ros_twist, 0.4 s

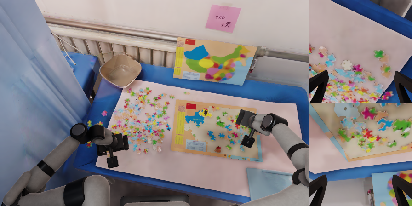R 402 -449 157, 38 -20 -90, 45 89 0, 89. L 313 169 101, -8 -9 -99, -17 98 -7, 89. Camera -3 6 1101, 49 -2 -87, -4 -100 0

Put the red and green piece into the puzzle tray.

right_twist: {linear: {x: 0.000, y: 0.000, z: 0.000}, angular: {x: 0.00, y: 0.00, z: 0.00}}
right_gripper: {position: 0.090}
left_twist: {linear: {x: 0.088, y: 0.042, z: -0.063}, angular: {x: -0.12, y: 0.24, z: 1.16}}
left_gripper: {position: 0.089}
